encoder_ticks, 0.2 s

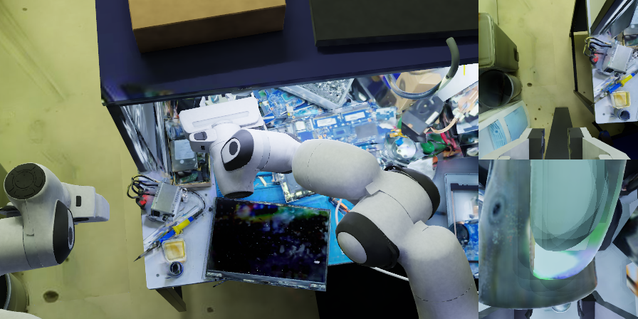R joints 24 50 17 -89 -145 126 11, 676 62 167, 98 15 -9, -15 99 0, 35. L joints 11 -38 -11 -158 -6 121 50, 335 394 303, 0 3 -100, 0 -100 -3, 19. Camera 10 44 1548, 33 -2 -94, -7 -100 0
2325,2615,2245,1035,396,3482,2169,35,2175,1616,1919,250,1978,3420,2620,19

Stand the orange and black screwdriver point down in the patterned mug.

2324,2589,2247,1000,400,3473,2175,37,2175,1616,1919,250,1978,3420,2620,20
